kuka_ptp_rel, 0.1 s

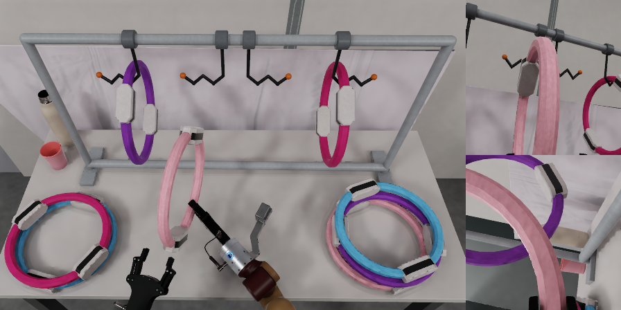R joints 11 0 -30 -80 82 10 11, 521 104 129, 75 65 11, 20 -7 -98, 22. L joints 45 12 -2 -125 -26 -31 -23, 332 162 235, 86 -34 37, -40 -91 11, 55. Camera 1 1 1008, 62 -1 -79, -2 -100 -1

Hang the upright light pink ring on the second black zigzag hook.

R: GRIP(0.0)
L: PTP_REL {A1 -1.12, A2 -2.59, A3 0.96, A4 -0.08, A5 4.57, A6 0.96, A7 2.01}
L: GRIP(56.0)
